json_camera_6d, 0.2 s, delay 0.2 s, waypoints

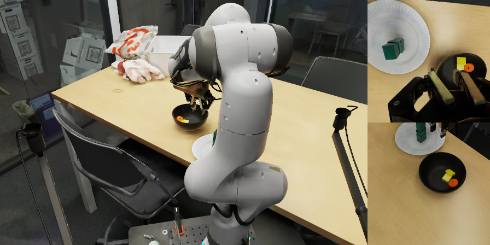R 62 -53 1278, -1 74 67, -83 -38 41, 41. Camera 842, -1 -82 -57
{"arm": {"position": [0.062, -0.053, 1.278], "rotation": [-0.561, 0.552, -0.618, -0.828, -0.382, 0.411], "gripper": 0.041}}

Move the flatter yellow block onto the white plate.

{"arm": {"position": [0.036, -0.068, 1.303], "rotation": [-0.564, 0.551, -0.615, -0.826, -0.369, 0.427], "gripper": 0.041}}
